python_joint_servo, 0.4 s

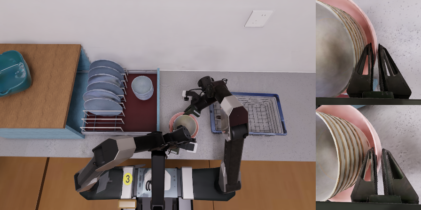R joints 13 122 -101 66 38 -60, 328 -144 145, -19 60 -77, 92 -17 -36, 7. L joints -70 122 -94 29 9 38, 185 -116 136, 22 -46 -86, -92 18 -34, 5. Camera 5 -1 1025, 38 0 -92, 1 -100 1
right.servo_j([0.231, 2.137, -1.768, 1.159, 0.662, -1.053])
right.gripper.move(0.007)
left.servo_j([-1.226, 2.122, -1.637, 0.503, 0.155, 0.667])
left.gripper.move(0.005)

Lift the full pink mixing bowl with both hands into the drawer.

right.servo_j([0.233, 2.138, -1.775, 1.157, 0.662, -1.051])
right.gripper.move(0.000)
left.servo_j([-1.223, 2.111, -1.630, 0.489, 0.149, 0.670])
left.gripper.move(0.000)
